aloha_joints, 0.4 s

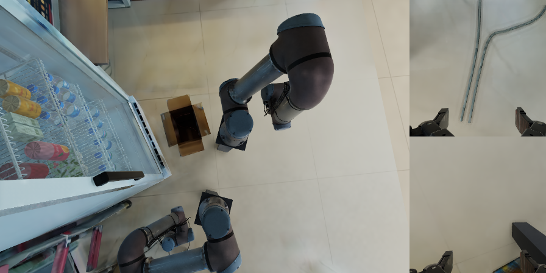R joints -66 -69 153 -165 -86 206, -169 -452 549, 16 0 -99, 2 100 0, 87. L joints 123 12 109 -211 -93 154, 204 483 128, 3 -4 -100, 86 -52 5, 88. Camera 97 23 1778, 4 -15 -99, -97 -26 0
[2.139, 0.209, 1.895, -3.689, -1.622, 2.694, 1.00, -1.144, -1.207, 2.668, -2.886, -1.509, 3.594, 0.99]

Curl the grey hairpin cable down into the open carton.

[2.097, 0.376, 1.830, -3.784, -1.568, 2.847, 1.00, -1.144, -1.207, 2.668, -2.886, -1.509, 3.594, 1.00]
